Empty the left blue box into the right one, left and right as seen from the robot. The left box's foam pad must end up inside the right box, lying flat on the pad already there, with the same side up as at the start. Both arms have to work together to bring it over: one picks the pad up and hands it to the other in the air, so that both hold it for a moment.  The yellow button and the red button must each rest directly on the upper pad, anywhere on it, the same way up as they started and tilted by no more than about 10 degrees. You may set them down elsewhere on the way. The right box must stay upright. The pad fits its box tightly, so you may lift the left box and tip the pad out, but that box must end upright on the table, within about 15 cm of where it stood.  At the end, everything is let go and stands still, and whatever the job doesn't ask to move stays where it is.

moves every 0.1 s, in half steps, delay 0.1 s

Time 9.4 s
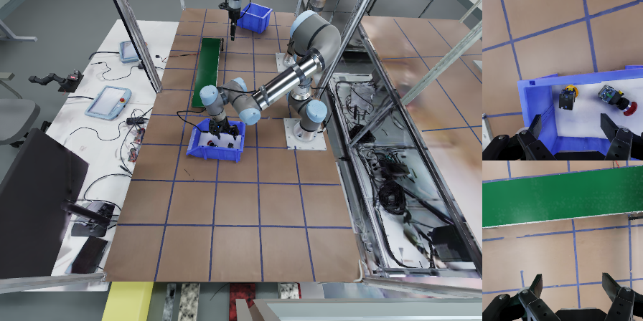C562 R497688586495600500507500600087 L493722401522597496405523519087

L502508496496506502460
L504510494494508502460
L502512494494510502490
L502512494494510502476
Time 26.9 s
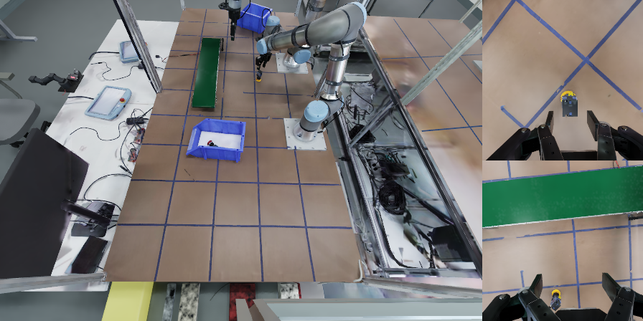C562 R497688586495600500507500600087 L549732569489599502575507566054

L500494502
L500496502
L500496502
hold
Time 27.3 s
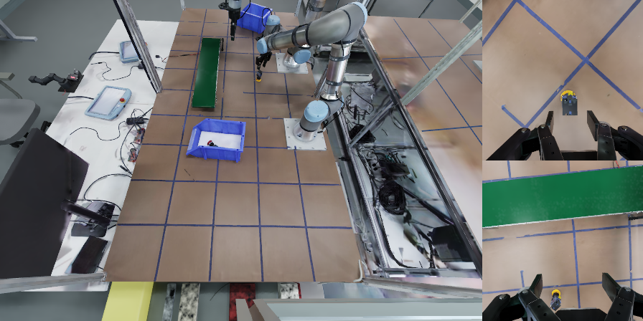C562 R497688586495600500507500600087 L549731569489599502575507566054

hold
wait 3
L488500494
L457498479498498500500
L411494455496498500500
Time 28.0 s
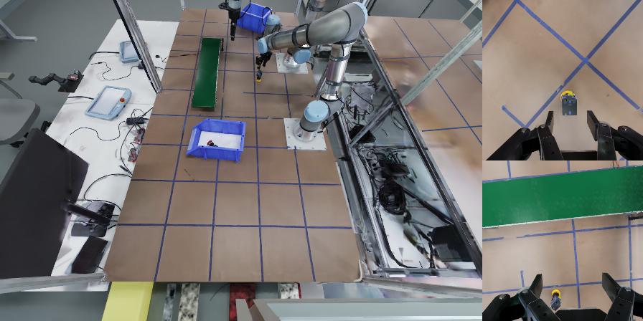C562 R497688586495600500507500600087 L549731569489599502575507566054

L353490421492498498500
L298486378488496496500
L329490393490498496500
L297486354488496496500
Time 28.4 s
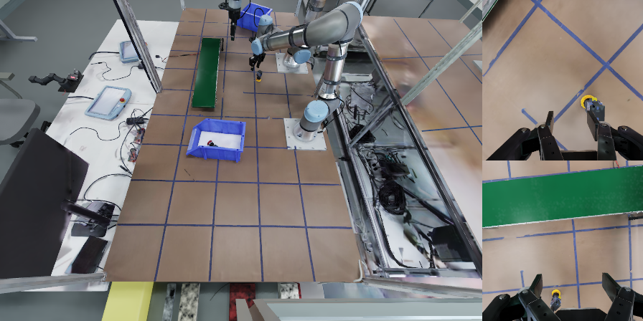C562 R497688586495600500507500600087 L534729562489599499574508567054

L274482311488496494500
L315486338490498494500
L289480287490496492500
L347486335492498492500
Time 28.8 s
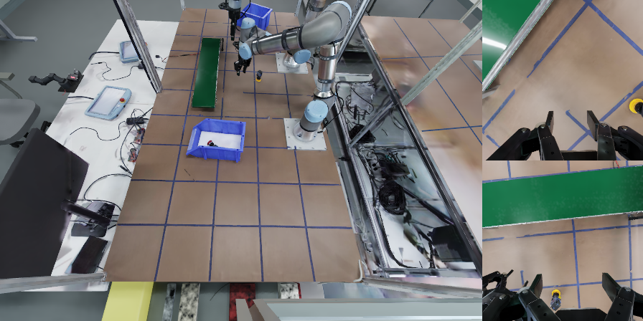C562 R497688586495600500507500600087 L509727543491599495573510567054

L325482277490496490500
L370486326492498492500
L348482261492496490500
L388486311494498492500
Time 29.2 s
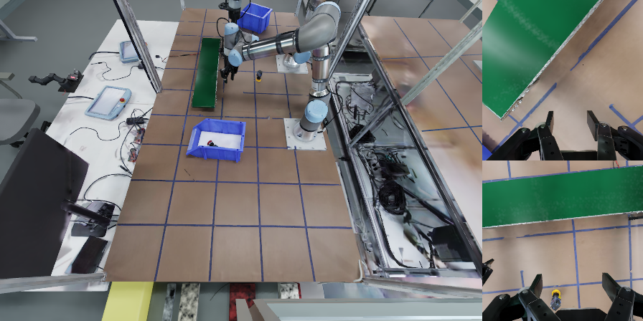C562 R497688586495600500507500600087 L489725520495599491573510568054

L372480246494496488500
L408486301496498490500
L400480237496496488500
L427486296498498490500
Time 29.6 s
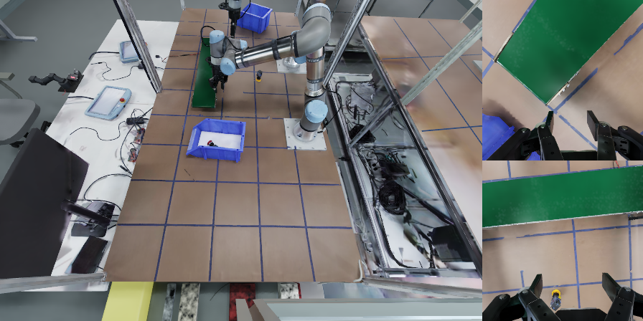C562 R497688586495600500507500600087 L475722494498599488573509568054

L428482238498498488500
L452486297498498490500
L456482249498498488500
L469478219500496486500
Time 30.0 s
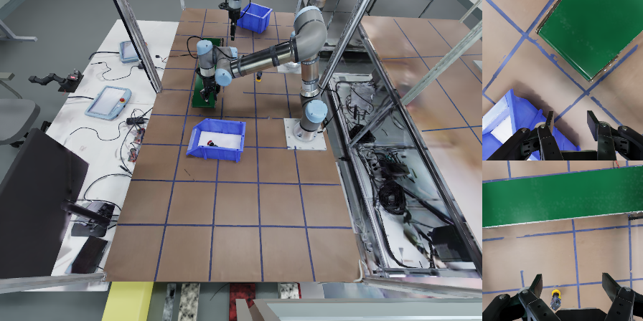C562 R497688586495600500507500600087 L466720466503599487572507569054

L479484271500498488500
L492482258502496488500
L505484272502498488500
L511484288502498490500
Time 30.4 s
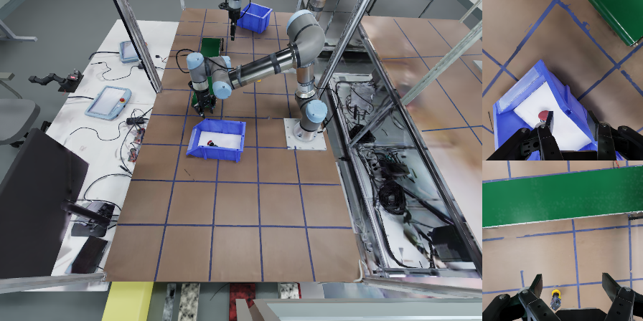C562 R497688586495600500507500600087 L463717437508599487572504570054

L515488329502498492500
L512492384502498494500
L508496430
L505500464
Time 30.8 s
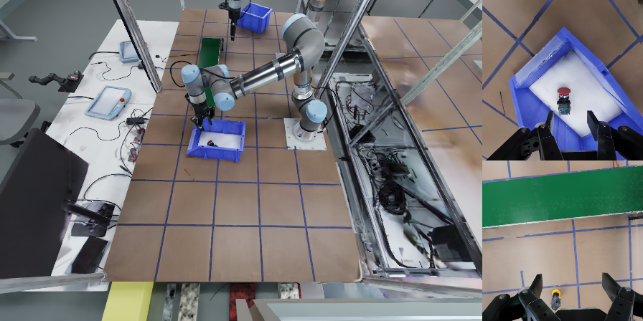C562 R497688586495600500507500600087 L464715416511599487571501570054

L501502482
L502504490
L502504494
L502504496
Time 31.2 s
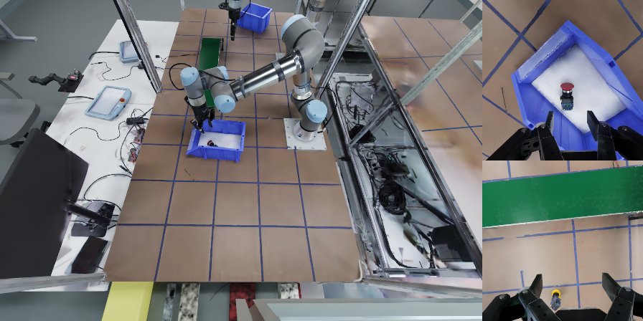C562 R497688586495600500507500600087 L464715413512599488571500570054

L500502498
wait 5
L500530498
L506596492
L516660487
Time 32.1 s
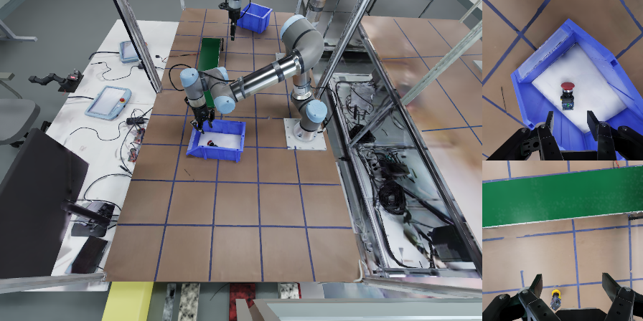C562 R497688586495600500507500600087 L464717412512598488571500571054

L524676487
L522640489
L518594493
L512552496
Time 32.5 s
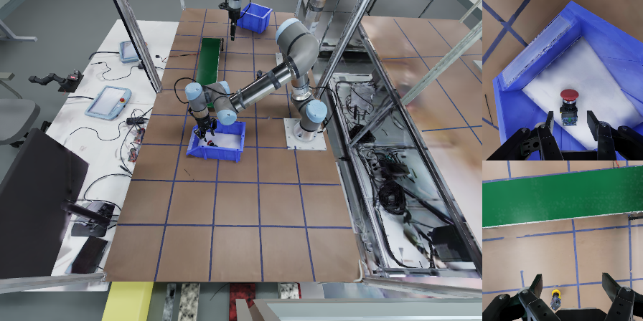C562 R497688586495600500507500600087 L466734411512598488571500570054

L506526498
L504514498
L502506498
hold
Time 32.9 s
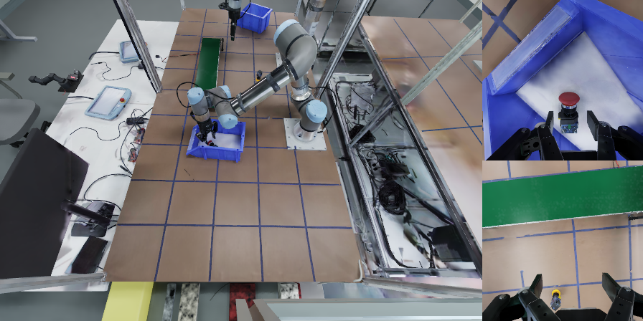C562 R497688586495600500507500600087 L467739410512599488571500570054

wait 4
L500502500
L500504500
L500506500
L500508500
L502510500
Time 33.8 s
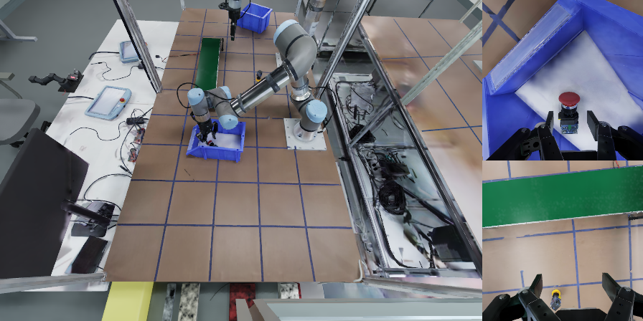C562 R497688586495600500507500600087 L467740410512598488571500570054

L502510500
L502510500
L502512500
L500512498
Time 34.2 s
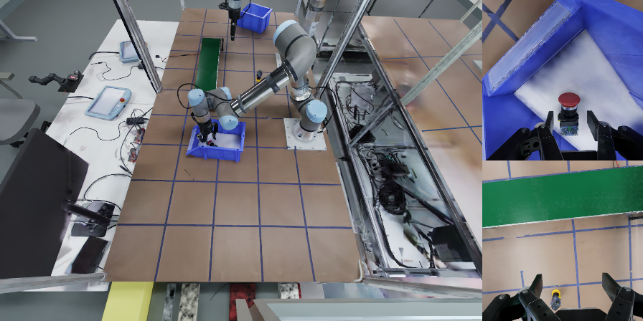C562 R497688586495600500507500600087 L467741410512598488571500570054

L500512498
L500512498
L502510498
L502510500
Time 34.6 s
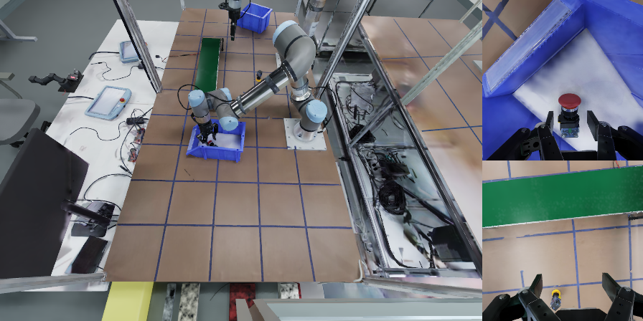C562 R497688586495600500507500600087 L467742410512598488571500570054

L502510500
L502510500
L500512498
L502514498
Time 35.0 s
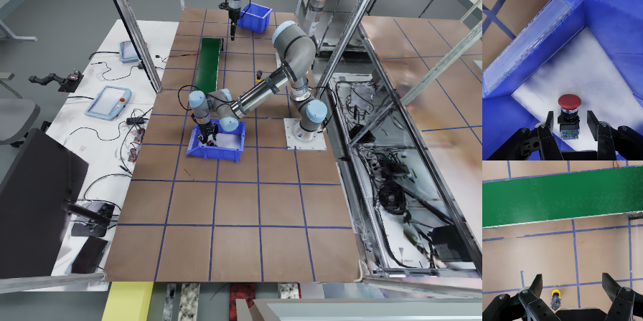C562 R497688586495600500507500600087 L467743410512598488571500570054

L502516498
L502516498
L502518498
L502518498
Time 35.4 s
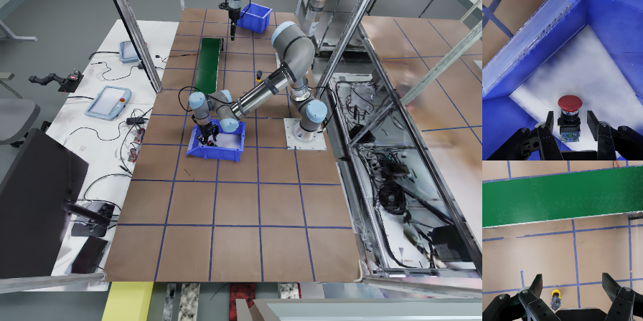C562 R497688586495600500507500600087 L468745409512598488571500570054

L502520498
L502518498
L502516498
L500510500500502500460
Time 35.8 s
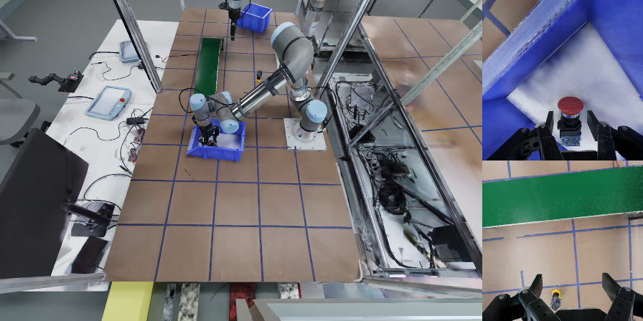C562 R497688586495600500507500600087 L468747409512598488571500570054

L500504500500502500460
L500500500500502500460
L500496500
L500496502500500500462
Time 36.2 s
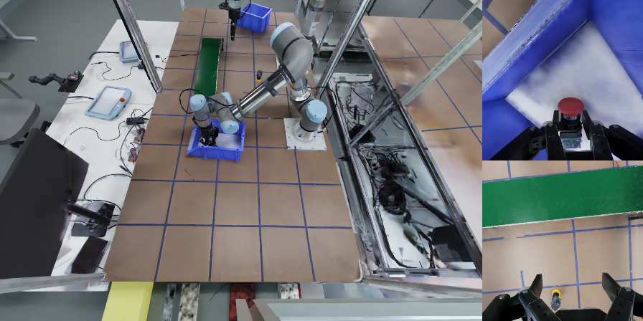C562 R497688586495600500507500600087 L468748409512598488571500570034

L500494502500500500470
L498482504500500500470
L496470504500500500470
L492460504
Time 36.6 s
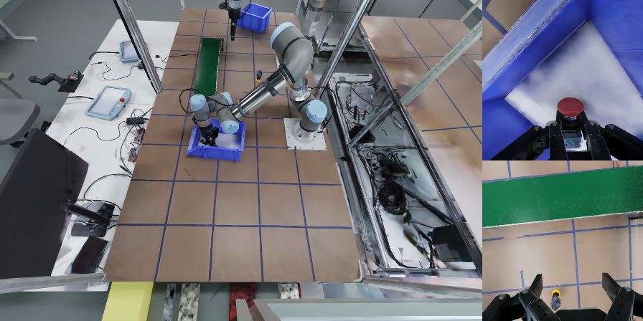C562 R497688586495600500507500600087 L468747409513598488571499570030

L492452506
L492460506
L492458506
L492458506
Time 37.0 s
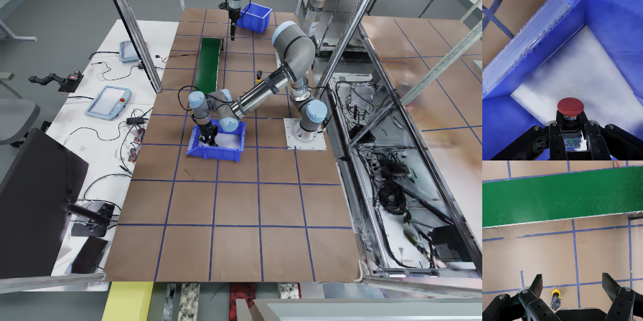C562 R497688586495600500507500600087 L468743409513598488571499570030

L492454508
L492450508
L492448508
L492448508
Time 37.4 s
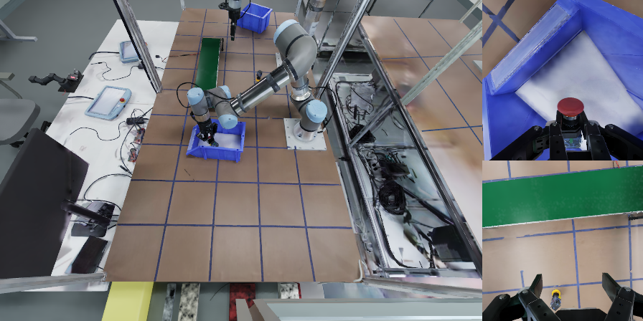C562 R497688586495600500507500600087 L467738410513598488571499570030

L492446508
L492450508
L492450508
L492450508
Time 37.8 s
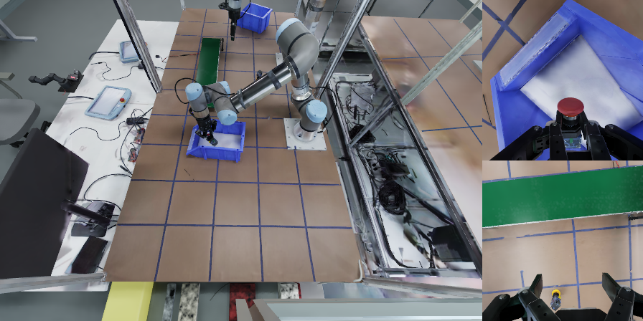C562 R497688586495600500507500600087 L466732411513598488571499570030

L492448508
L492448508
L492446508
L492446508
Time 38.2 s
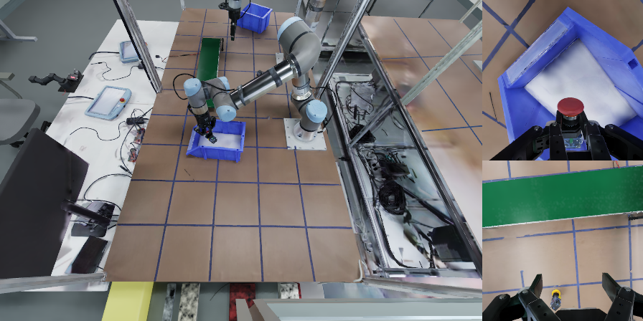C562 R497688586495600500507500600087 L466727412513598488571499570030

L492446508
L492450508
L492450508
L492450508
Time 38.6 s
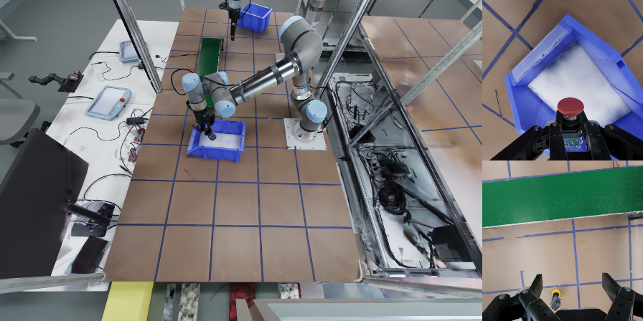C562 R497688586495600500507500600087 L465721412513598488571499570030

L492448508
L492446508
L492446508
L492446510
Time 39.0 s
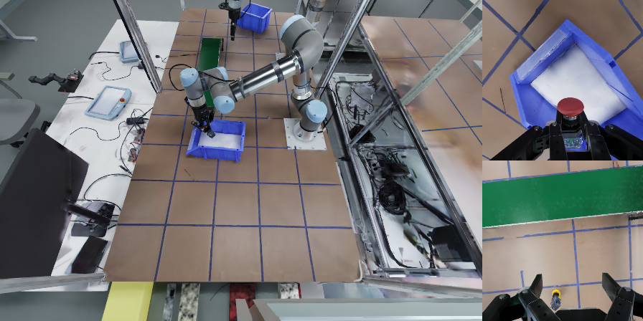C562 R497688586495600500507500600087 L464715413513598488571499570030

L492446510
L492450508
L492450508
L494450508
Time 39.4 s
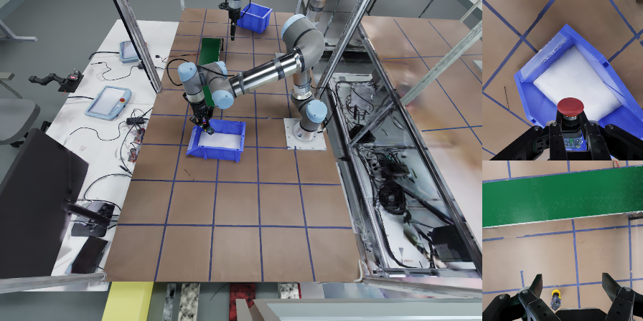C562 R497688586495600500507500600087 L463710414513598488571499570030

L494448508
L494448510
L494458508
L496470506
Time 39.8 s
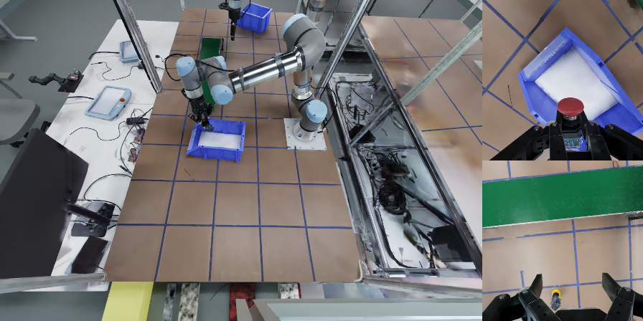C562 R497688586495600500507500600087 L463704414513598488571499570030

L496480504
L498488504
L498492504
L498494504
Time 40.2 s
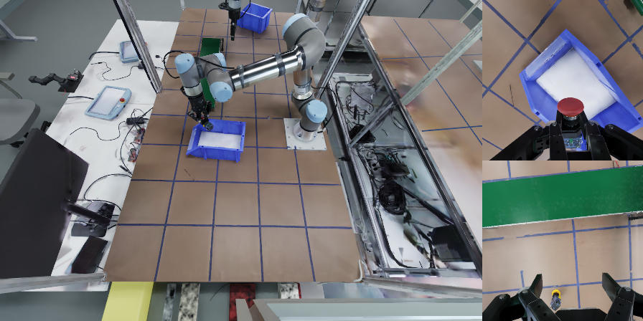C562 R497688586495600500507500600087 L462702415513598488571499570030

L498494504
L498496502
hold
hold
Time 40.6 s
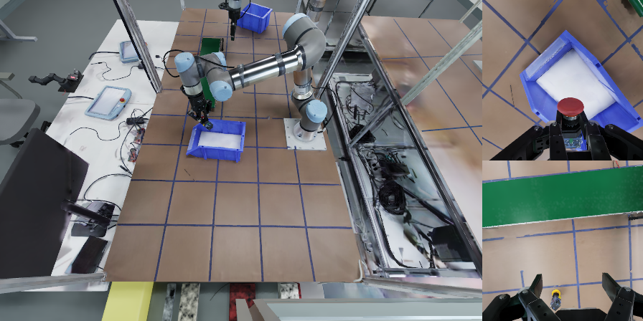C562 R497688586495600500507500600087 L462701415512598488571500570030

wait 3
L499508518
L492530572
L487560654
L492596748502500502490
L495586720
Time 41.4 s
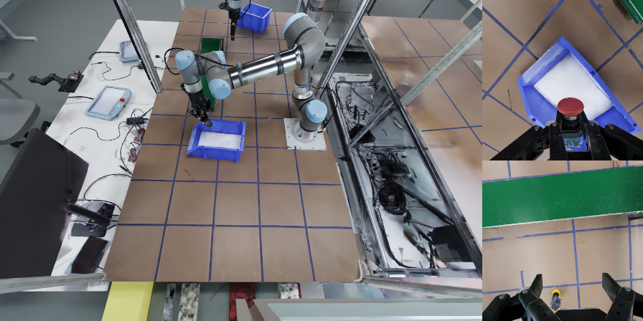C562 R497688586495600500507500600087 L461703423512599488571500570030

L515608784
L519584716
L549606781
L545584715
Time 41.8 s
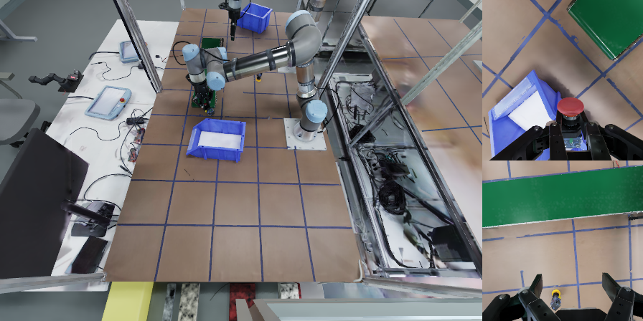C562 R497688586495600500507500600087 L461714453511599488571500570030

L581606778
L571584712
L610604761
L590580697
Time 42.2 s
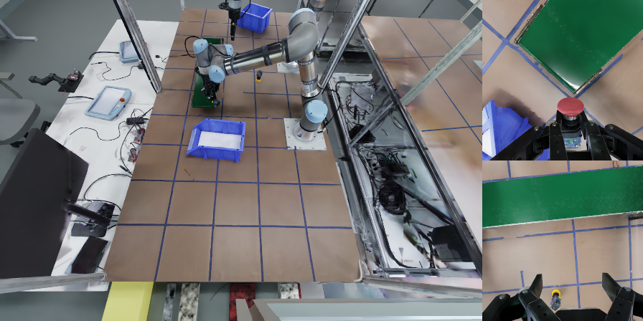C562 R497688586495600500507500600087 L468725483511599489571500570030

L627594730
L601572671
L628580688498498498490
L634578676
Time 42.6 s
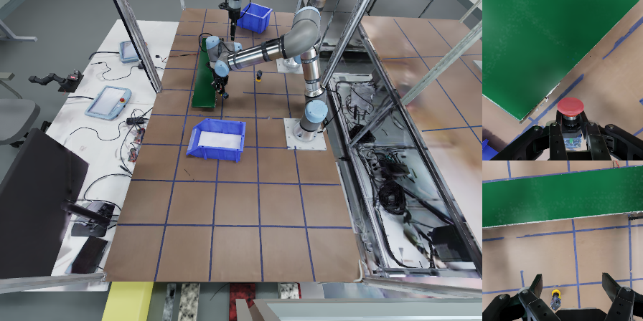C562 R497688586495600500507500600087 L481735509511599489571500570030

L623568650
L591552607
L560534564
L533520533
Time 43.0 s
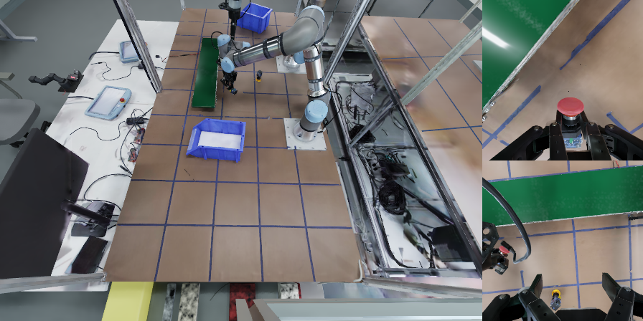C562 R497688586495600500507500600087 L495743527512599488571500570030

L517512515
L508508506
L504506502
L502504500
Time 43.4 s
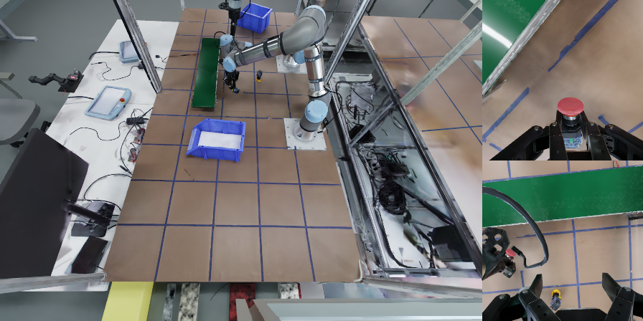C562 R497688586495600500507500600087 L498744530512599488571500571030

hold
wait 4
L500512500
L500524500
L500532500
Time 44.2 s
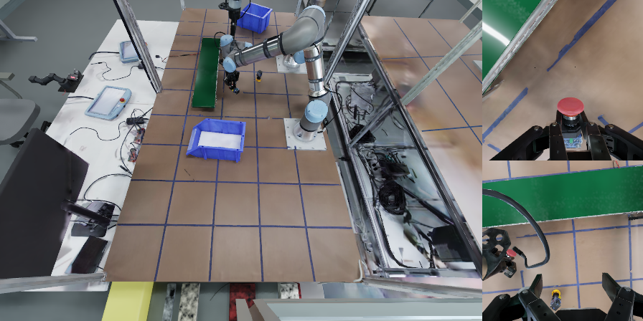C562 R497688586495600500507500600087 L498745530512599488571500571030

L500540500
L500544500
L500544500
L500534500500500500524
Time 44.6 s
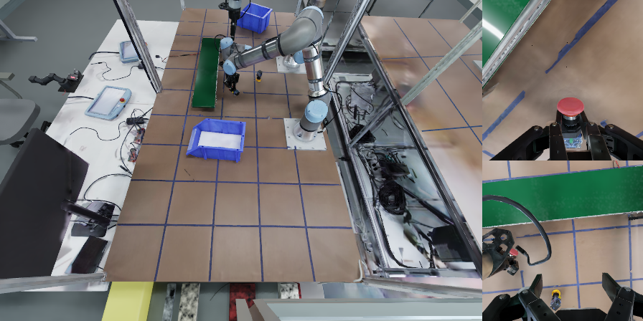C562 R497688586495600500507500600087 L498750530512599488571500571030

L500522500500500500524
L500512500500500500524
L500506500500500500524
L500502500500500500518
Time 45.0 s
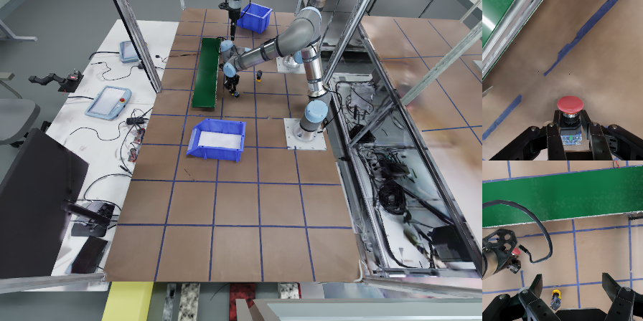C562 R497688586495600500507500600087 L498753530512599488571500571044

hold
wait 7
L498486502
L496474502
L494464504
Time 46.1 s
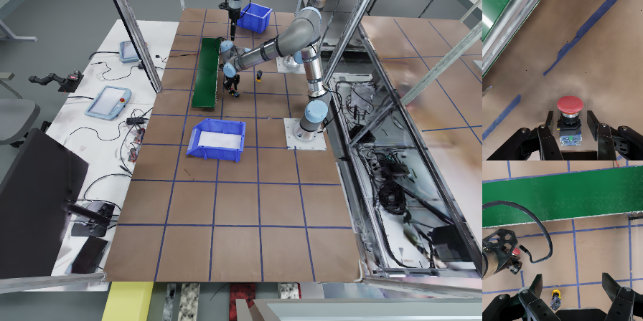C562 R497688586495600500507500600087 L498753530512598488571500571054

L492458506
L494466504
L494464506
L494462506
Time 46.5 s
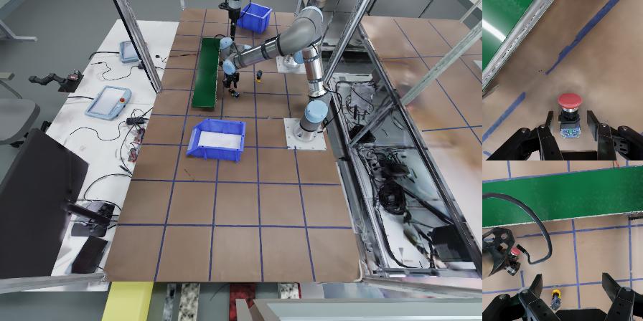C562 R497688586495600500507500600087 L497749530512598488571500571054

L494458506
L494454508
L496464506
L498476506
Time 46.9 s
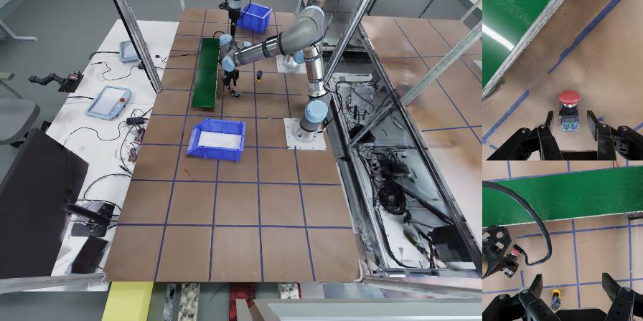C562 R497688586495600500507500600087 L497744531512598488571500571054

L500486504
L500494502
hold
hold
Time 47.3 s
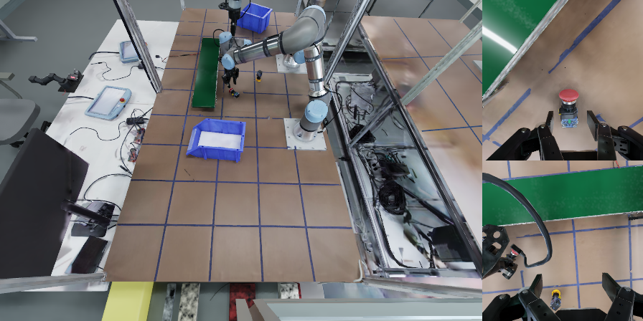C562 R497688586495600500507500600087 L497741531512598488571500571054

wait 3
L490494492
L463478467502494500500
L424452426502488500500
L380420370504480502500
L342386309506472504500
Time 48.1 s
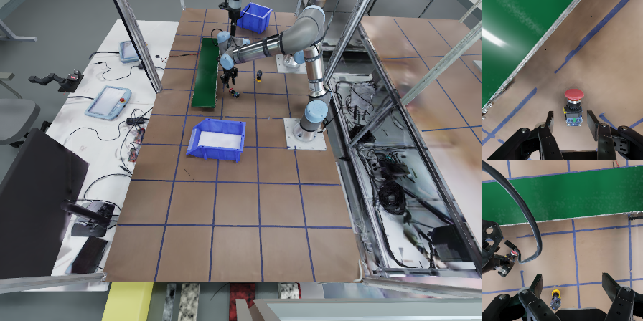C562 R497688586495600500507500600087 L493739528512599488569500572054

L367402334506476502500
L353378283506472504500
L395406333504478502500
L383376272506472504500
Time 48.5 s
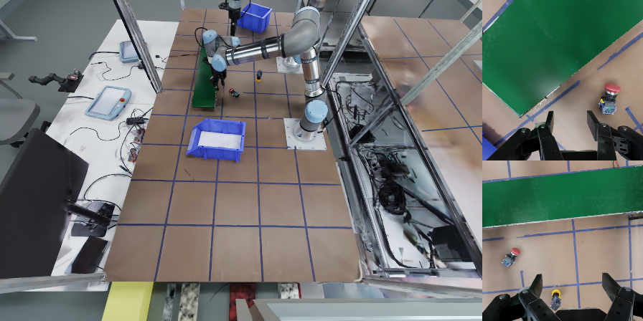C562 R497688586495600500507500600087 L475726507512599492561499579054

L414404321504478504500
L406370249504470506500
L432398302504478506500
L433362230504470506500
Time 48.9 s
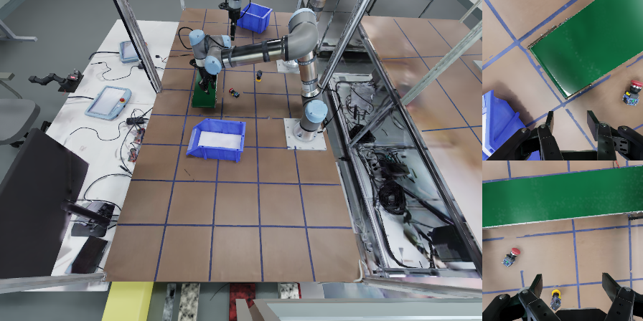C562 R497688586495600500507500600087 L463713483511599495553498585054

L453392289504476506500
L465358221504468506500
L481390282502476506500
L499358222502470508500
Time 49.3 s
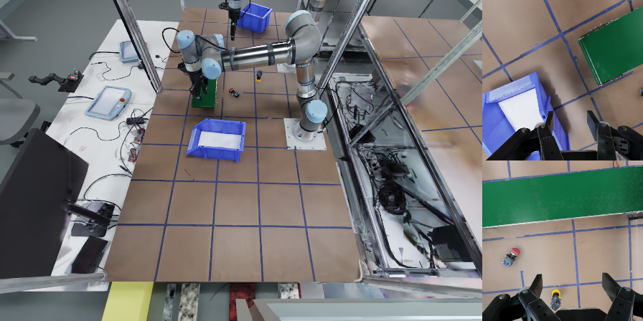C562 R497688586495600500507500600087 L456698454509600498543498590054

L507392286502476506500
L532362235502470508500
L532396297500478506500
L558370256500472506500
